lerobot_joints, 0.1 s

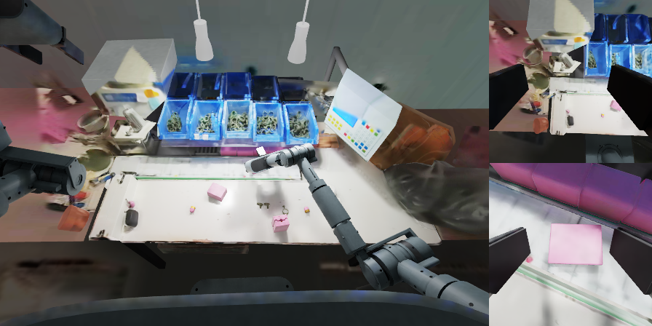R joints 134 -96 -110 -53 9 56 -2, 646 -78 52, 54 21 -82, 36 -93 0, 88. L joints -151 -88 103 -112 -8 132 -17, 601 408 558, 57 1 -82, -1 -100 -1, 88. Base. Head -2 54. Camera 78 -3 853, 58 -2 -82, -3 -100 0
{"right_j1.pos": 134.3, "right_j2.pos": -95.6, "right_j3.pos": -110.3, "right_j4.pos": -53.1, "right_j5.pos": 9.4, "right_j6.pos": 55.8, "right_j7.pos": -1.6, "right_grip.pos": 100, "left_j1.pos": -150.8, "left_j2.pos": -88.0, "left_j3.pos": 103.4, "left_j4.pos": -112.4, "left_j5.pos": -8.3, "left_j6.pos": 131.9, "left_j7.pos": -16.7, "left_grip.pos": 100, "forward.pos": 0.0, "left.pos": 0.0, "turn_left.pos": 0.0, "pan.pos": -1.7, "tilt.pos": 54.3}

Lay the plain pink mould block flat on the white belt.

{"right_j1.pos": 132.1, "right_j2.pos": -93.9, "right_j3.pos": -110.9, "right_j4.pos": -61.4, "right_j5.pos": 13.8, "right_j6.pos": 61.9, "right_j7.pos": -7.4, "right_grip.pos": 86, "left_j1.pos": -150.8, "left_j2.pos": -88.0, "left_j3.pos": 103.4, "left_j4.pos": -112.4, "left_j5.pos": -8.3, "left_j6.pos": 131.9, "left_j7.pos": -16.7, "left_grip.pos": 100, "forward.pos": -0.1, "left.pos": -0.1, "turn_left.pos": 0.0, "pan.pos": -1.7, "tilt.pos": 54.2}
